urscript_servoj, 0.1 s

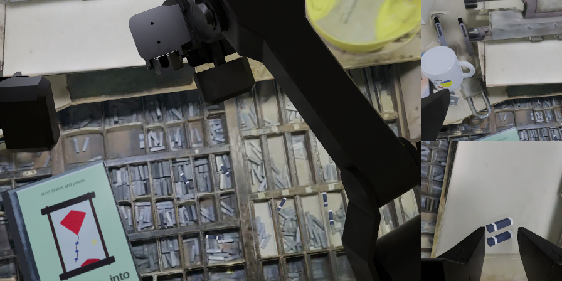R joints 27 127 122 -58 -1 -83, 479 15 147, 41 22 -89, 84 28 46, 25. L joints -1 70 74 -45 1 -1, 350 224 277, 76 -2 -65, -1 -100 2, 86. Camera 98 12 797, 33 -2 -94, -5 -100 0
servoj([0.4715, 2.2099, 2.1264, -1.0055, -0.0110, -1.4424]) # right
rq_move(182) # right
servoj([-0.0097, 1.2133, 1.2855, -0.7789, 0.0110, -0.0141]) # left
rq_move(0) # left

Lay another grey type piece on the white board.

servoj([0.4726, 2.2122, 2.1308, -1.0090, -0.0086, -1.4434]) # right
rq_move(177) # right
